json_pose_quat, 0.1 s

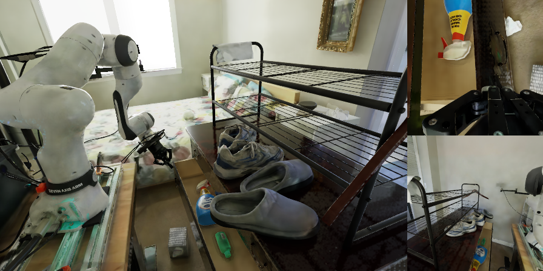R 287 383 -171, 48 -49 -73, -84 -1 -54, 0. Camera 279 -564 427, 19 89 -42, 97 -24 -7
{"arm": {"position": [0.287, 0.383, -0.171], "rotation": [0.021, -0.610, 0.702, -0.367], "gripper": 0.000}}

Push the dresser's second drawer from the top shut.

{"arm": {"position": [0.366, 0.401, -0.182], "rotation": [0.090, -0.600, 0.689, -0.397]}}
